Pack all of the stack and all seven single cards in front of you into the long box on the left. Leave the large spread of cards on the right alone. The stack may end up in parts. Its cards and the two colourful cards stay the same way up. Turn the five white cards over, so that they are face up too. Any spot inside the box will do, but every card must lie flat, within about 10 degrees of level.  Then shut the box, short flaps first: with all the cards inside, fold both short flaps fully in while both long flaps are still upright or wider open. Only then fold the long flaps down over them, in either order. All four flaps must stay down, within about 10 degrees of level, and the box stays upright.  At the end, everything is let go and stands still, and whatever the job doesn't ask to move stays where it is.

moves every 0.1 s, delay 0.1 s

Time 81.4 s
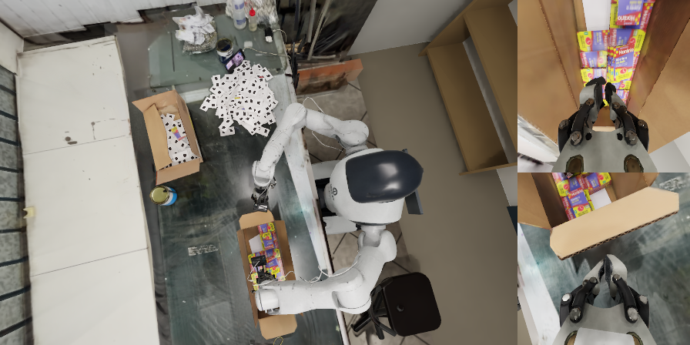C580 R502817253487572431402502520000e548773366 L512809173496599509597501522000e577707185

L498524500499500497500
L498511499
L500504499
hold
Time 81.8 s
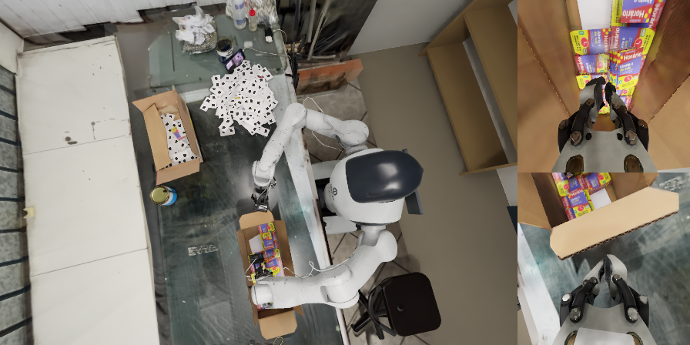C580 R502817253487572431402502520000e548773366 L512818173500600508597498523000e571714187

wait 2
L499513500499499499500
L497526499497498497500
L499535499496498496500
L498537498497498496500
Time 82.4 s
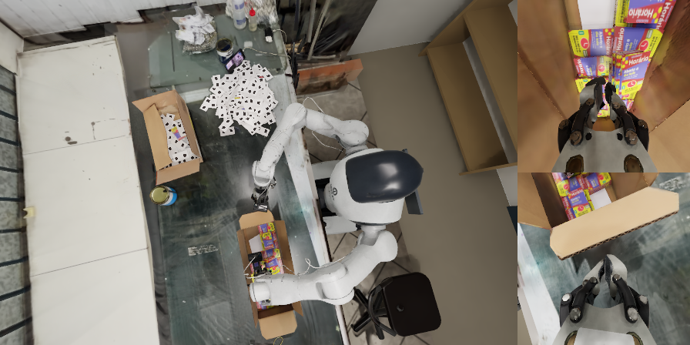C580 R502817253487572431402502520000e548773366 L510824174502600506597497525000e568717188

L500531498498499497500
L502524499
L504513500
L507506501
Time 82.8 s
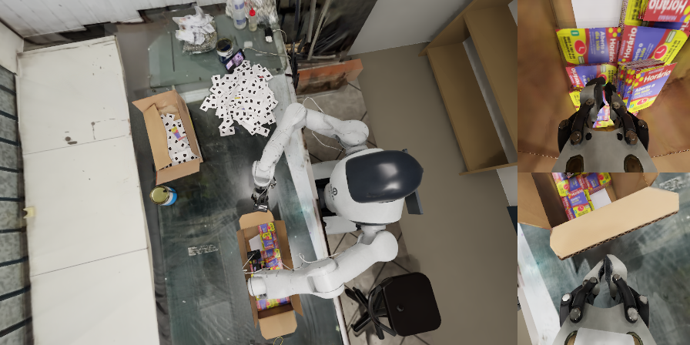C580 R502817253487572431402502520000e548773366 L510835173505600503596495526000e564725190

L509502502
L510500501
L509500501
L508500500
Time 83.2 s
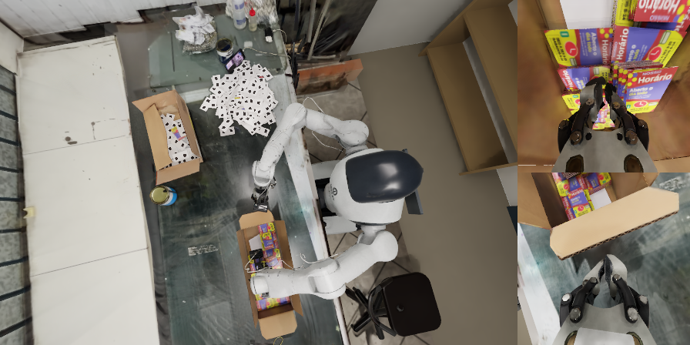C580 R502817253487572431402502520000e548773366 L513836174505600503597495526000e564723190

L505500500
L502500499e499499505
L499496499e499498506
L497491498
